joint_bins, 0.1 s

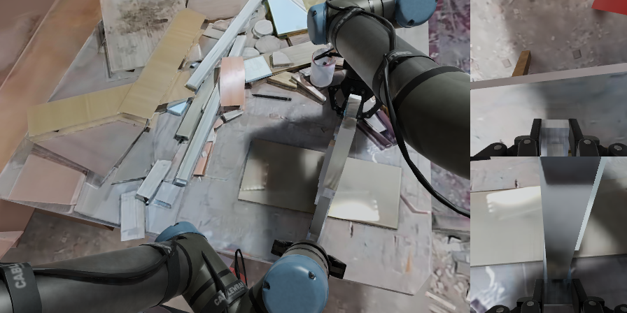R joints -66 -140 -60 -109 111 -157, 573 -58 53, -70 10 -71, 13 99 1, 29. L joints -125 -87 -151 -11 100 -206, 249 -16 49, 37 -5 -93, 13 99 0, 29. Camera 77 5 758, 44 23 -87, 25 -96 -13

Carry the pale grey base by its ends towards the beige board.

132 126 130 128 125 124 54 123 123 130 128 132 115 54
